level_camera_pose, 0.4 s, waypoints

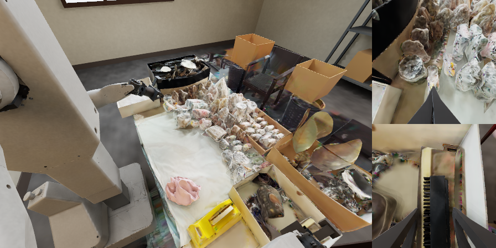R 392 642 68, 49 84 23, 43 0 -90, 48. L -155 560 788, 61 63 48, 62 0 -79, 0. Camera 721, 0 72 69, 100 0 0
R598660267549584523543500410048 L461640447561563548562500421000

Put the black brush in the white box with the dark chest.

R595655267549584523543500410049 L460641446560564548563499422018
